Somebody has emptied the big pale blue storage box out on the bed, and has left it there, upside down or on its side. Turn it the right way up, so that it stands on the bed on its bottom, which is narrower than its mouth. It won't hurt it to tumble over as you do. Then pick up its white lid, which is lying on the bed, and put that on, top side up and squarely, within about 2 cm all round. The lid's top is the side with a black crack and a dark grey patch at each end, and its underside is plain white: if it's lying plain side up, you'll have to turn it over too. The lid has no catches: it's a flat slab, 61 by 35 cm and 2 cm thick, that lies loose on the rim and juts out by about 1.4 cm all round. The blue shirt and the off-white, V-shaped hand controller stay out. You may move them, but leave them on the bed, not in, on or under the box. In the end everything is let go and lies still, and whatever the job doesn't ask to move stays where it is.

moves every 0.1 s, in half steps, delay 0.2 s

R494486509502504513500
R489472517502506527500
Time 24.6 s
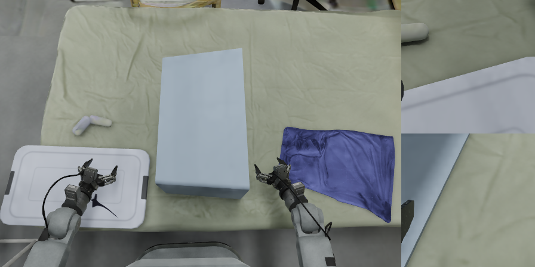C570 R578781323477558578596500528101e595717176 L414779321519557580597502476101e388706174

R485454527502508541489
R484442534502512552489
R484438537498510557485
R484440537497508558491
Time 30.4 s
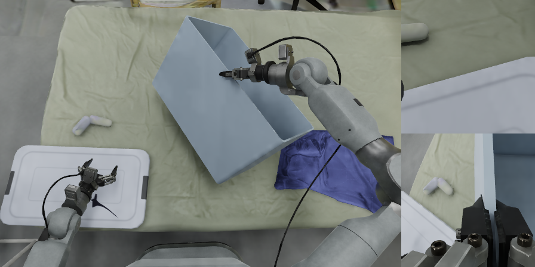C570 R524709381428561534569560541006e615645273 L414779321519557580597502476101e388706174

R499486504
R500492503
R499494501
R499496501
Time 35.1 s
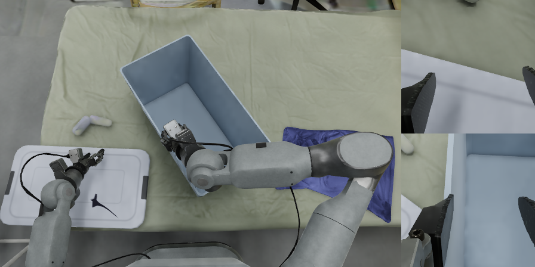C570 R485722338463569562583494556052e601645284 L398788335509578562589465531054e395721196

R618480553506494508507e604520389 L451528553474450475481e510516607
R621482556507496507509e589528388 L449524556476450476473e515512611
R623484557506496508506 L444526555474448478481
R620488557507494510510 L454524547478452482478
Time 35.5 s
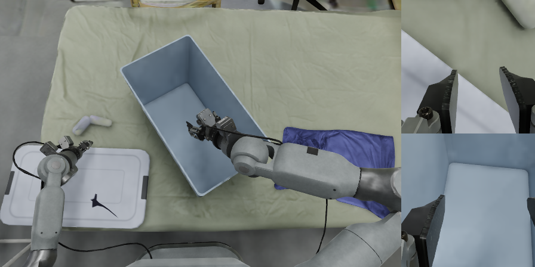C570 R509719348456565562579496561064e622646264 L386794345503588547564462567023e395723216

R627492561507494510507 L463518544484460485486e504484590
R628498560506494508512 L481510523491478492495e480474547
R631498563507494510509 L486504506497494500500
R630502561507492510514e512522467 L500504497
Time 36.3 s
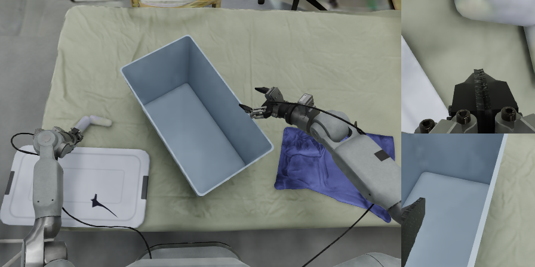C570 R555718368436550558567501574091e633653244 L379798353502593537538465586000e396722234

R590510539504498504506 L503500503
R547504520
R523502511 Le482484502
Le483486500
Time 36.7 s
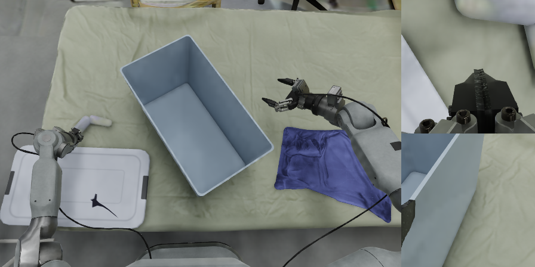C570 R571719375432546557565500576100e631654247 L379798353501593537539465585000e393720233

hold
hold
hold
hold
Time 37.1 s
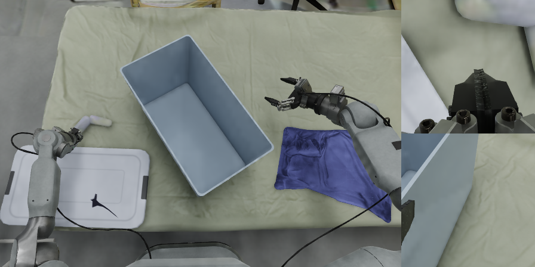C570 R571719375432546557565500576100e631654248 L379798352501593537539466585000e391718233

hold
hold
hold
hold
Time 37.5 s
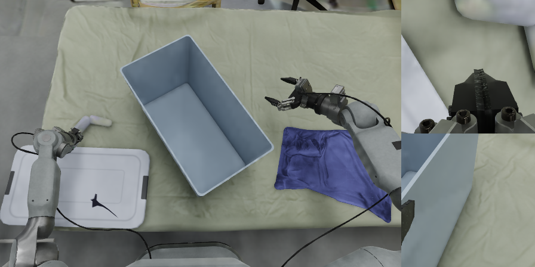C570 R571719376432546557565500576100e631654248 L379798352501593537539465586000e391719233

L500526497
L501554496
L503574486
L504578484
L499550466e488496483
L501526448e475490459
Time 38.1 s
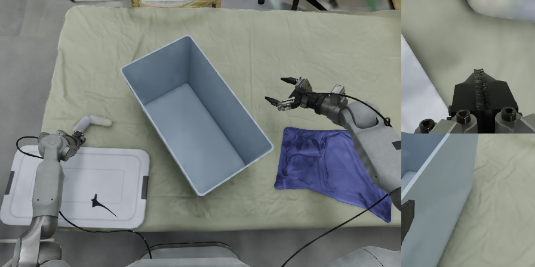C570 R571719376432546557565500576100e631654248 L379808352501592538539465585000e392719233

L495508434
L503504428
L501508421
L500510417
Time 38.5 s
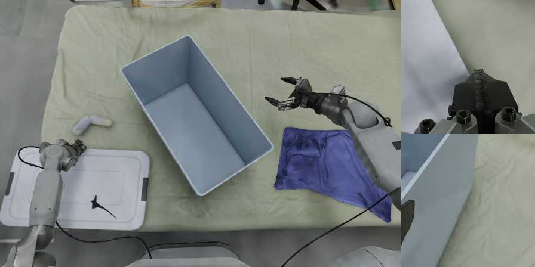C570 R571719376432546557565500576100e631654248 L378812342501592539538464585000e388718224

L501510415
L500512414
L500512419
L500510422
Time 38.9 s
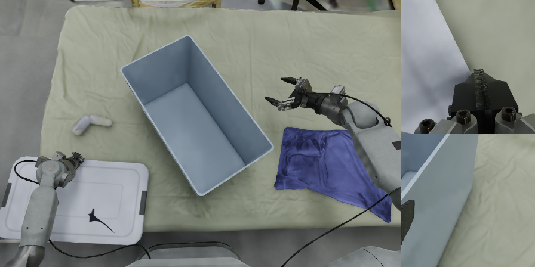C570 R571719376432546557565500576100e631654248 L378812328501592539538464585000e384715210

L501482456
L501454490
L500434494504500499514
L500434477510496498507
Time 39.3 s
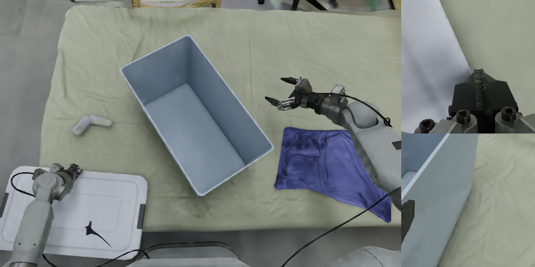C570 R571719376432546557565500576100e631654248 L378809318501593536538466586000e381710200

L499462424517492497509
L504480390523490494500
L498496356520490494511
L498492359524490493509
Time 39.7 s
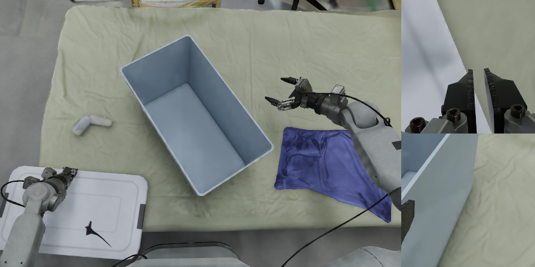C570 R571719376432546557565500576100e631654248 L378798308502587549532453582010e382702184

L495492356522488491514
L492492356522486491510
L492490359522488491514
L492494356521488490510
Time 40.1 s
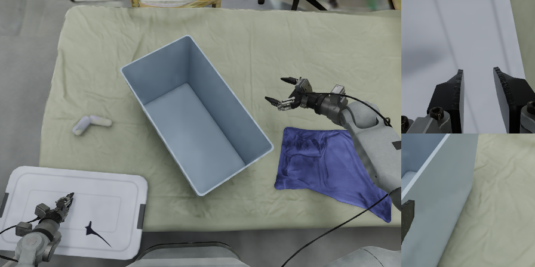C570 R571719376432546557565500576100e631654248 L378795282503575566523435573026e393691156

L488494357521488490514
L489498356521488490510
L489498356521490490514
L490500354521490487509
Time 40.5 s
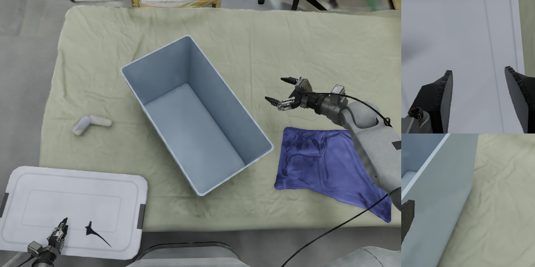C570 R571719376432546557565500576100e631654248 L377791256503560580512421560042e407682141

L491518363524490487512
L491536371527492490508
L494574411527494492506e489590545
L495602445527496495500e480634581
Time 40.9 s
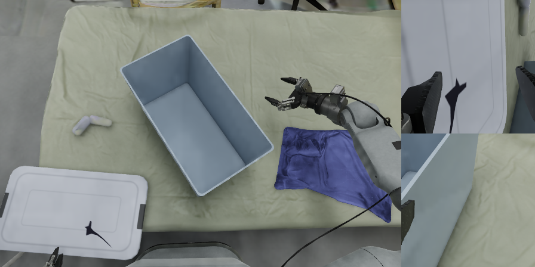C570 R571719376432546557565500576100e631654248 L376790233504544590503410544054e414683138

L500600475521500498500
L494590483516498498500
L493552490507498498500
L493528496
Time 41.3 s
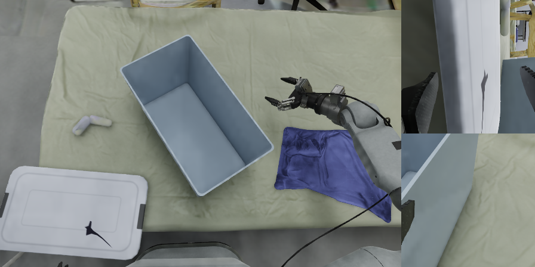C570 R571719376432546557565500576100e631654248 L376807223504522597500403522058e412705152

L497506494
hold
hold
hold
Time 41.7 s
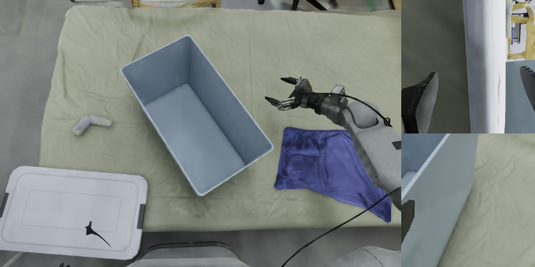C570 R571719376432546557565500576100e631654248 L375810223503523597499403523058e411713160

hold
L496502530501504501500
L491504561503506500500
L486504589506506500500
L488506599508508500500
L496506585508506500488
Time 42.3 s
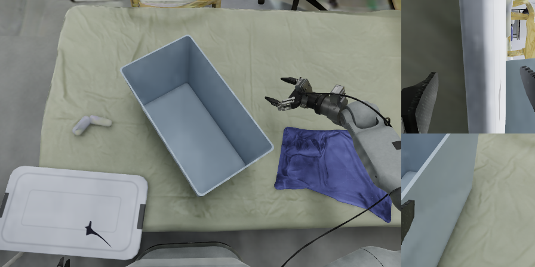C570 R571719376432546557565500576100e631654248 L374811232506522597500402522058e409715164

L497504567508502500488
L502506530504500499460
L500502508500498500460
L500502497500500500464
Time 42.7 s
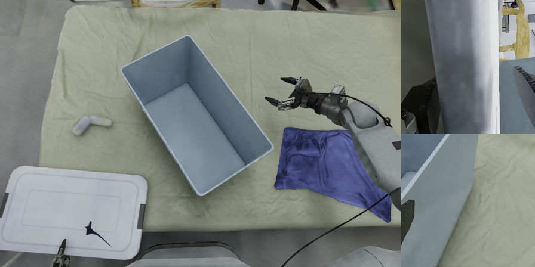C570 R571719376432546557565500576100e631654248 L373812246509516598500401516037e407719172

L501504496499500499471
L501476499503500500472
L501444501508500500472
L502410507517500500490
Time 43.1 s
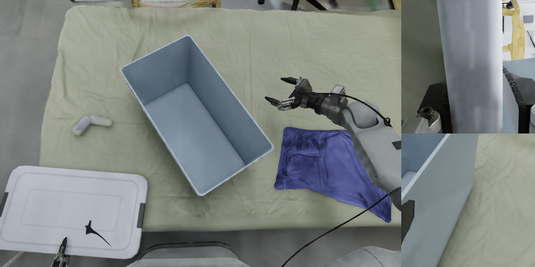C570 R571719376432546557565500576100e631654248 L373810247509515599500401515028e408718170

L502394513518500498478
L499372527521500498479
L499362541521502498479e485432444
L501358548520502500479e481428448
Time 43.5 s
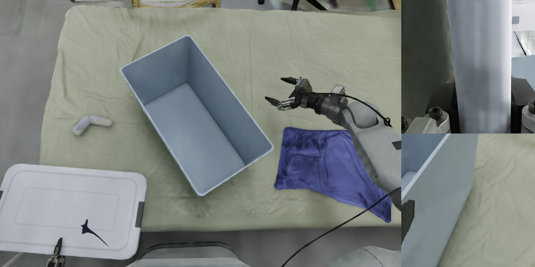C570 R571719376432546557565500576100e631654248 L373792248508505600499400506022e407709159

L505358552517504500490
L507356554514504500490
L502354555514504500490
L504352557516504498490
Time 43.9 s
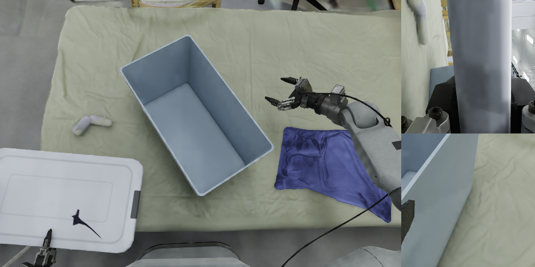C570 R571719376432546557565500576100e631654248 L373767257510497600498400498022e405695149

L505352558517504500490
L512350568517506503477e464432491
L521354573514508503475e455430501
L544374584511516500473
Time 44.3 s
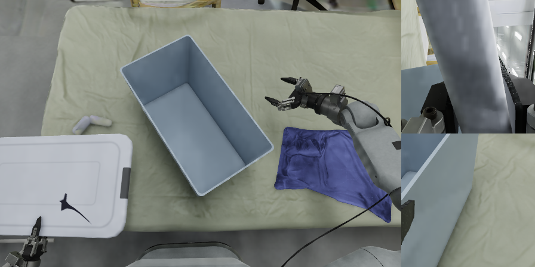C570 R571719376432546557565500576100e631654248 L375742268512492599496400492029e402683144

L560388591510520501471
L575408598507524501470
L584422600507526501469e437482548
L592444600504528501469e428492563
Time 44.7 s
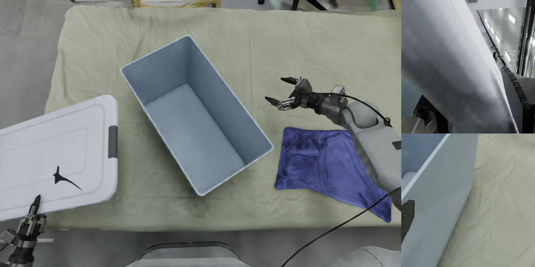C570 R571719376432546557565500576100e631654248 L384726283523491597495400492033e394675147

L599466596499528501490
L598470594500528500472
L599468596501530501474
L599472596501528501474
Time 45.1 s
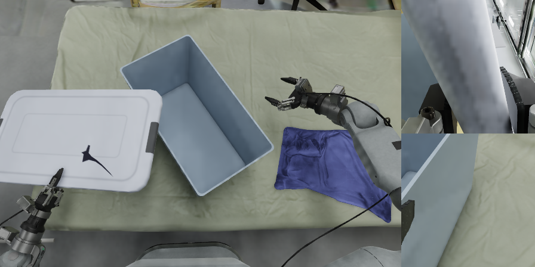C570 R571719376432546557565500576100e631654248 L405719304543494590496400495028e379674162

L599472593500528500474
L599476582500528500490e441488627
L597482572501526501490e451486628
L596492559500524503490
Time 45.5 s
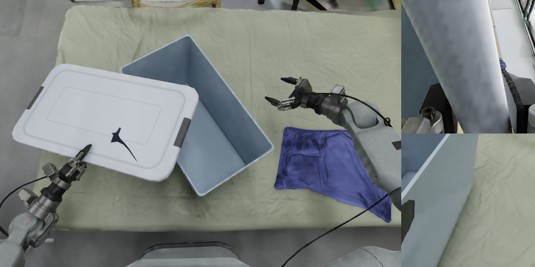C570 R571719376432546557565500576100e631654248 L425717322561497579496400499027e368676183

L596496551501524501490
L595498542503522500475
L591496538504520499476
L590496534503520497477
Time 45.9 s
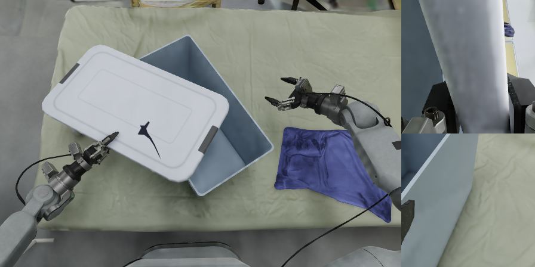C570 R571719376432546557565500576100e631654248 L442721331572501569500400502025e364681199

L588500532503518497478
L578498528504516499490e521544559
L568496524503514497490e514526561
L538490515504508499490
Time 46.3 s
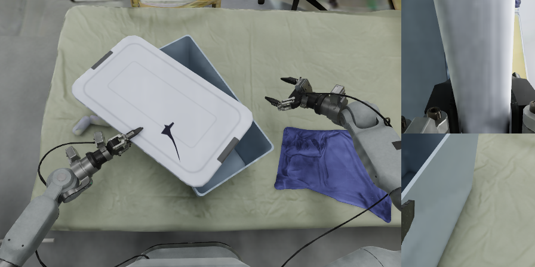C570 R571719376432546557565500576100e631654248 L463725336582503557501400503023e371697209

L513486507
L500484506
L500482506
L501482504
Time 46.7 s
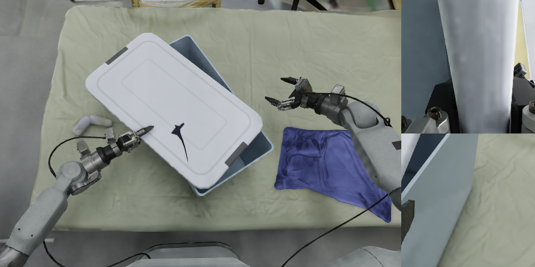C570 R571719376432546557564500576100e631654248 L467726338584503554502400503023e372700214

L500482506
L500486503
L500490503
L500494500
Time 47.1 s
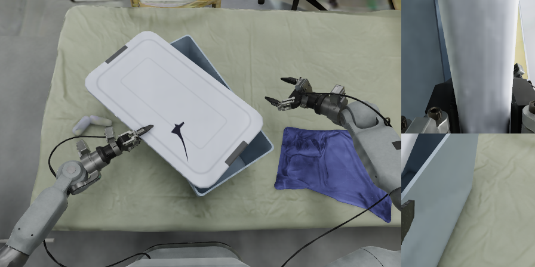C570 R571719376432546557564500576100e631654248 L467725338584502554501400502023e372700214

L500494500
hold
hold
hold
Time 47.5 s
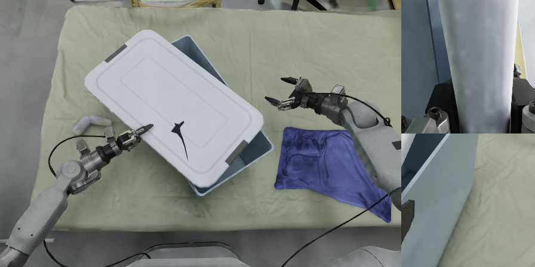C570 R571719376432546557564500576100e631654248 L467724338584501554500400501023e372700215

hold
L501502496499508499490
L503506491500516500490
L503508494500518500490e492484537
L501510496499518501490e487474545
L501512496500518503490
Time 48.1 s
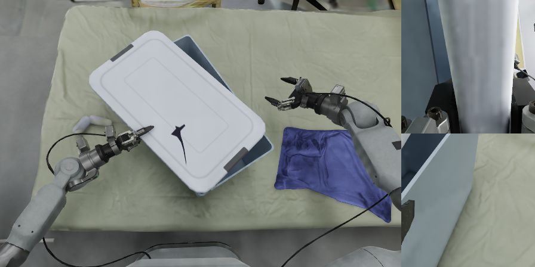C570 R571719376432546557564500576100e631654248 L468724336589500546499400501023e371698219

L501512496500518503490
L501514493499518501490e477422578
L501514493499518504490
L500514497499512504490
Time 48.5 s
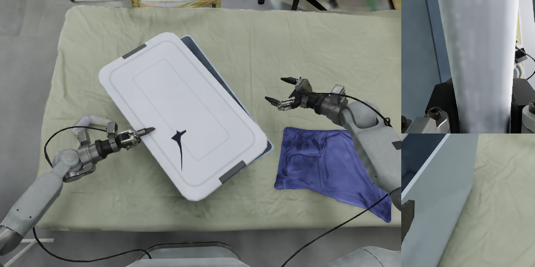C570 R571719376432546557564500576100e631654248 L469724334594499533499400501023e368690230

L497510500
L496508501
L497506500
hold
